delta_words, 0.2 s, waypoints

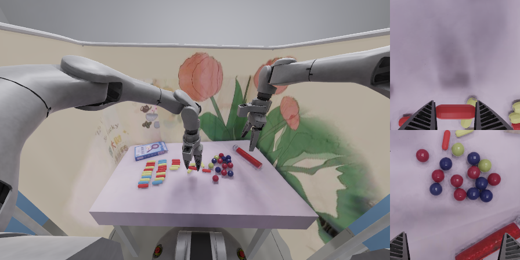R 286 374 544, -8 100 0, 3 0 100, 119. L -8 508 489, 2 100 6, -97 0 23, 50. Base. Camera 579, 0 48 88, 100 -1 0

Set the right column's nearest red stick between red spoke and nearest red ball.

R right 0 tipaway 0 L right 42 near 9 cw 5 close 5 B500500500
